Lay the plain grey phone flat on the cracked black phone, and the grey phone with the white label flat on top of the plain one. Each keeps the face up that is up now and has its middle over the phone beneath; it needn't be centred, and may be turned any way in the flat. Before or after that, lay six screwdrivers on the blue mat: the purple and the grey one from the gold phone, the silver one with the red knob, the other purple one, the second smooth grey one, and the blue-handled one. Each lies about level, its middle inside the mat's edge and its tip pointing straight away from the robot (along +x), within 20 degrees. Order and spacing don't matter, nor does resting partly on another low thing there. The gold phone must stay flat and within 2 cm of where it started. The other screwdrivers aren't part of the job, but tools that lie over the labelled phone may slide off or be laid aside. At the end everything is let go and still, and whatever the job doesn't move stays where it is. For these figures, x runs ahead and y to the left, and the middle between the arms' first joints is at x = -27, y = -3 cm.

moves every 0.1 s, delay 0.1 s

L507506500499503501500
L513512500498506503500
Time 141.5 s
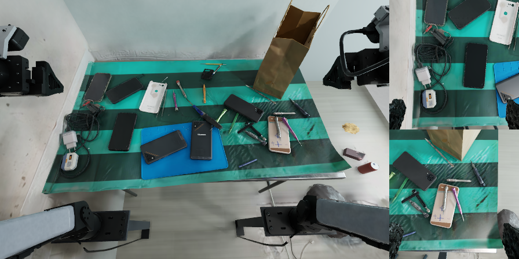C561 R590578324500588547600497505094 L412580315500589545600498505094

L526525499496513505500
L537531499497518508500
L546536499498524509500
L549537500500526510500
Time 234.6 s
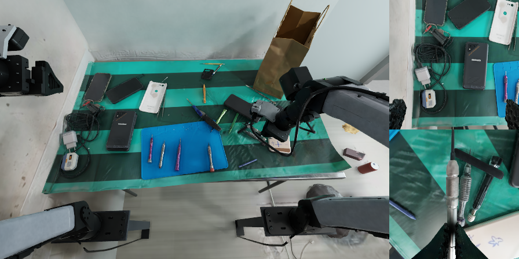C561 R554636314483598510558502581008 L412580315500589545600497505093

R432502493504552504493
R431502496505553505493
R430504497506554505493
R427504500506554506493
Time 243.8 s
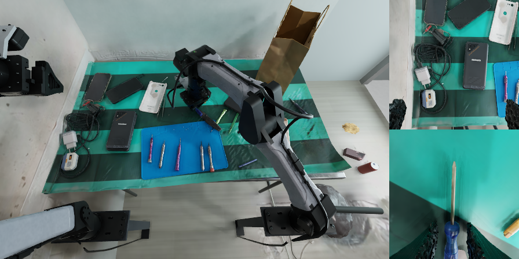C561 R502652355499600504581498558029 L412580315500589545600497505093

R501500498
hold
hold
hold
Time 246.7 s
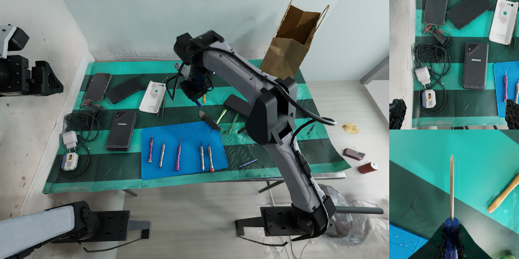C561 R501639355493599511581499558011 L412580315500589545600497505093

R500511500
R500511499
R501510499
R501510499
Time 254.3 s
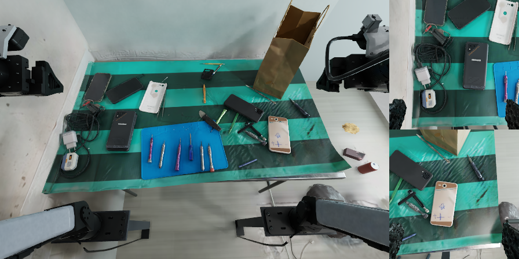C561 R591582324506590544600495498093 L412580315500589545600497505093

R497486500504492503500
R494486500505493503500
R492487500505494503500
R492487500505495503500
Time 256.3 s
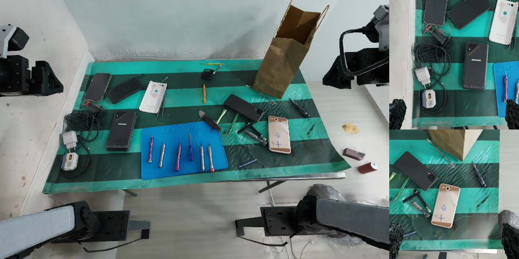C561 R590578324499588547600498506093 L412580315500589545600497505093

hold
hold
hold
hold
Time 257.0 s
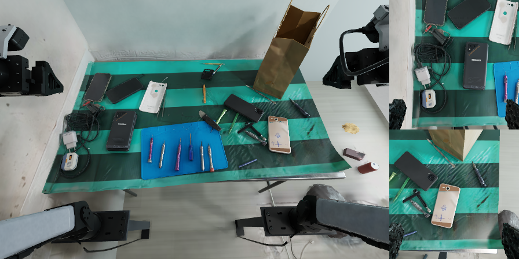C561 R590578324499588547600498506093 L412580315500589545600497505093

done
